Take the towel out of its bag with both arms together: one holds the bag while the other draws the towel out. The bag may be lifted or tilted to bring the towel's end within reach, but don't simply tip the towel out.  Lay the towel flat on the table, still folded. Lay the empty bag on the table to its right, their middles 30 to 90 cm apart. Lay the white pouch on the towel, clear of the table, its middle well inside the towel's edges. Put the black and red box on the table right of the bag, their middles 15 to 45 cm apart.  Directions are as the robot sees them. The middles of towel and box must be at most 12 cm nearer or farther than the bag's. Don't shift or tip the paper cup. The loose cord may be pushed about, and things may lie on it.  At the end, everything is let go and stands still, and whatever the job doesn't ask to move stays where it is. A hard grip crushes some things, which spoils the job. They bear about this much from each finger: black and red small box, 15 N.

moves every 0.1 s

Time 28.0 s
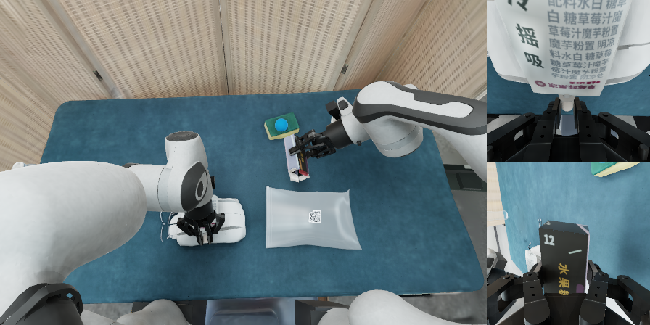C566 R540686338424563486563577503049e609576253 L471701280505585447600500509016e445554240

R557499480500499499500 L504503501500500501527
R557499481 L499498502500500500526
R557500482 L498498501500500500518
R558500482500498500500 L499485500500500500510
R558500481 L499471500
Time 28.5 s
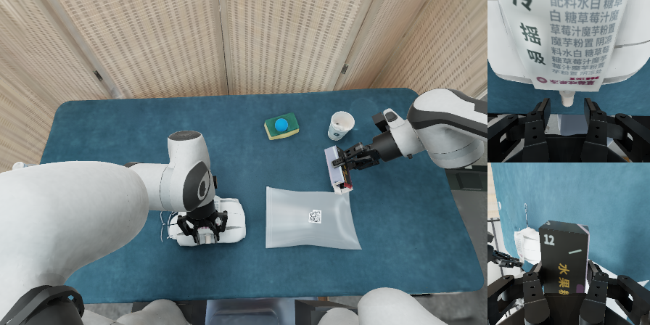C566 R570686328424564485564577504049e613573243 L472698280505585447600500509042e445554239

R558499482 L499461500500500500540
R557499482 L498463500500500500540
R557500481 L498468500500500501540
R557501482 L499468500500500501532
R551509485500498499500 L499480500500501501524
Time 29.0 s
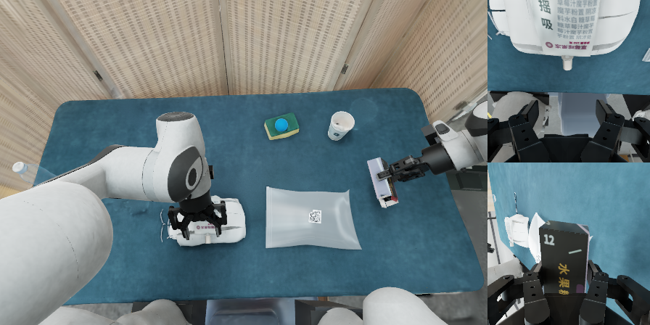C566 R599686319425564484564576504049e617574237 L472680280505585447600500509074e440552224

R544517487500498498500 L499493500500501500515
R533529490500499496500 L499504500500500500507
R528534492500499494500 L500502501
R524537493501499494500
R523537494500499494500
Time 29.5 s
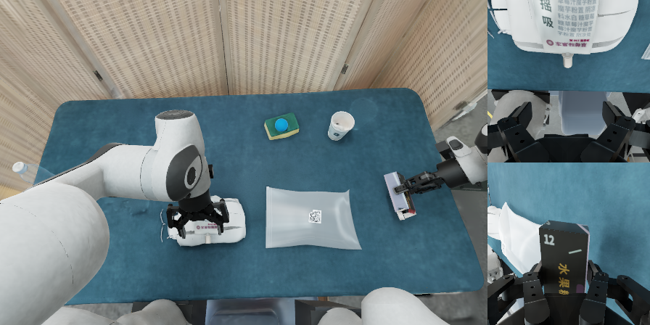C566 R614699314430569484569572506049e623580237 L471680280505585447600500509085e440552223

R515531496501500490500
R505525499501500486500
R494513501501499482500
R493507499501499480500
R496504499502500479500
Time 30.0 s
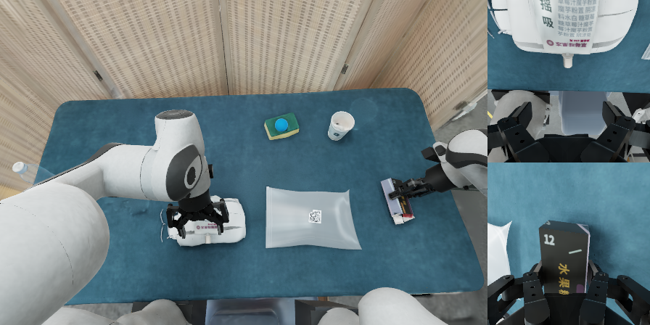C566 R617710313452586485587549508049e616575240 L471679280505585447600500509085e440552223

R495504498502500479500
R494506499501500479500
R495506500501500479500
R497507499502500479500
R497507499502500479500
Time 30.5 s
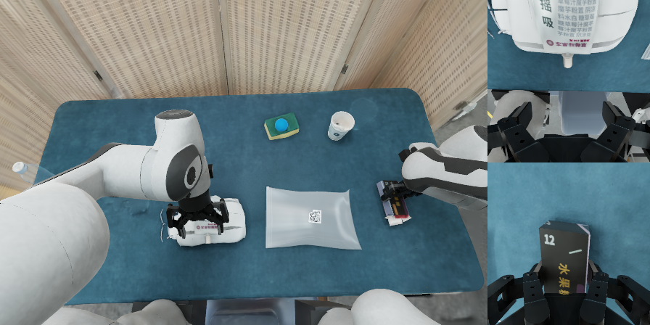C566 R614712313486598488599515508049e601565243 L471679280505585447600500509085e440552223

R498505499501500487500
R499502501501500495500
R505500501
R504500500
R498500501
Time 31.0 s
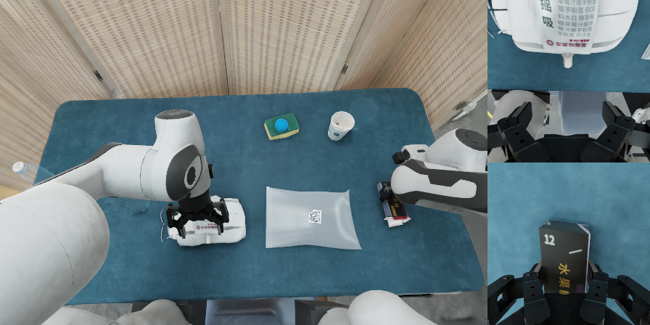C566 R614713312494599489599507509049e597564244 L471679280505585447600500509085e440552223

R498500501
hold
hold
hold
R500500500500500500519
R500500500500500500519
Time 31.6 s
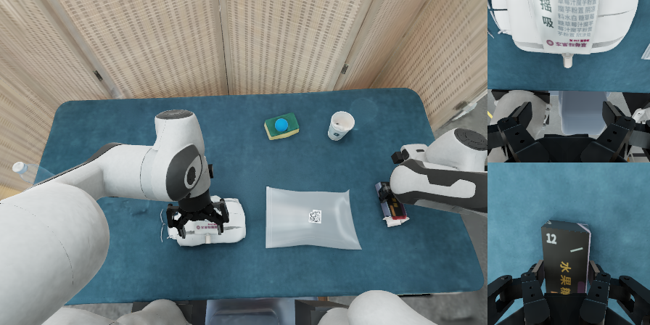C566 R614713312494599489599507509056e597563244 L471679280505585447600500509085e440552223

R500500500500500500516
R500500500500500500507
R500483500
R500465500
R500452499499500500517
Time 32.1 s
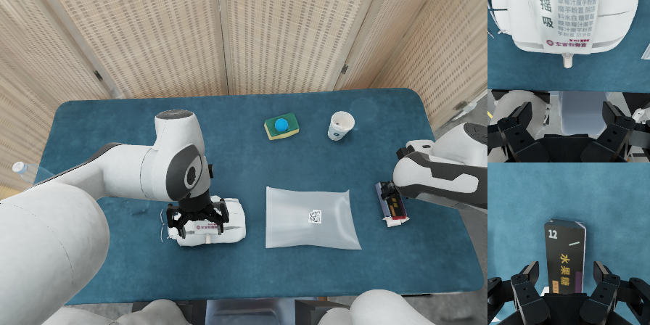C566 R615704313495599489599506508069e590560241 L471679280505585447600500509085e440552223

R498453499499500500517
R497459499500500501514
R500458499500500501506
R499474499
R498491501
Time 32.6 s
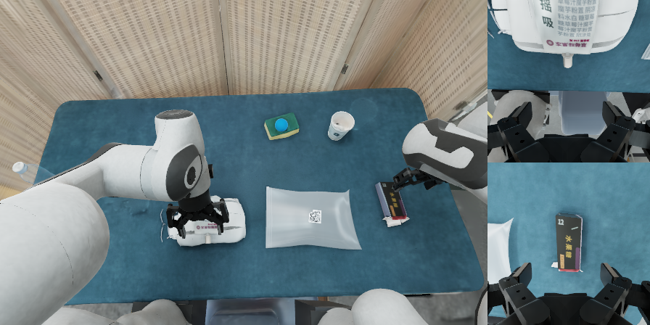C566 R615685313495599489600506508085e570554235 L471679280505585447600500509085e440552223

R498505500
R500502500
hold
hold
hold
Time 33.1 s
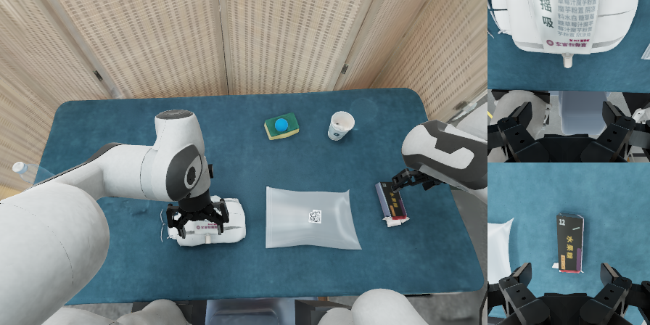C566 R614687312494599489599507508085e571554235 L471679280505585447600500509085e440552223

hold
hold
hold
hold
hold
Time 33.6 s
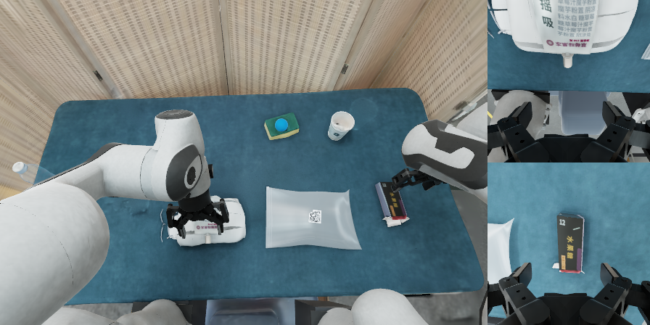C566 R614687312494599489599507508085e571554235 L471679280505585447600500509085e440552223

hold
hold
hold
hold
hold
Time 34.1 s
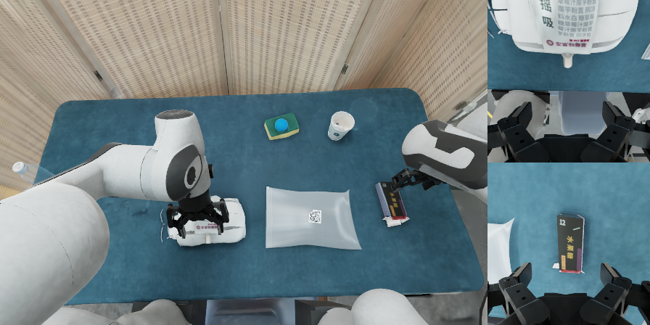C566 R614687312494599489599507508085e571554235 L471679280505585447600500509085e440552223

hold
hold
hold
hold
hold
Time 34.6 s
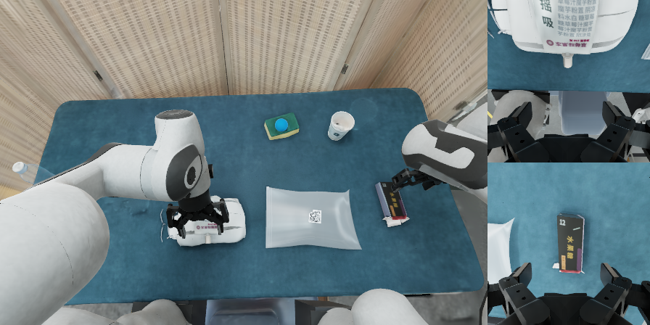C566 R614687312494599489599507508085e571554235 L471679280505585447600500509085e440552223

done
